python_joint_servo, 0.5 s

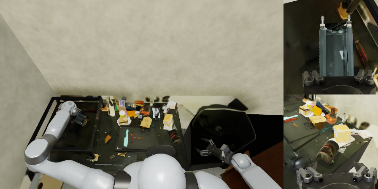R joints 5 -28 -71 120 52 7 -32, 321 -358 212, 62 49 -61, 71 -69 16, 89. L joints -48 -18 97 -73 -167 15 -55, 548 604 186, 33 20 -92, 88 -41 23, 76. Camera -99 58 1276, 64 0 -77, 1 -100 0
right.servo_j([0.093, -0.493, -1.235, 2.098, 0.906, 0.117, -0.564])
right.gripper.move(0.089)
left.servo_j([-0.836, -0.313, 1.687, -1.281, -2.911, 0.261, -0.951])
left.gripper.move(0.076)

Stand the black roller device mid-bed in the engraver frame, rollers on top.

right.servo_j([0.090, -0.493, -1.235, 2.098, 0.906, 0.119, -0.564])
right.gripper.move(0.090)
left.servo_j([-0.242, -0.539, 1.106, -0.819, -2.915, 0.159, -1.204])
left.gripper.move(0.050)
